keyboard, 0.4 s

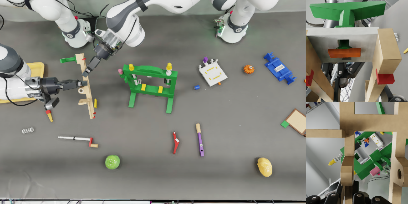R -339 744 348, 96 21 19, -28 79 55, 13. L -347 751 391, -66 27 -70, -29 77 57, 85. Camera 1061, -4 95 32, 100 4 0

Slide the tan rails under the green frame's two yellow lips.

R> x12
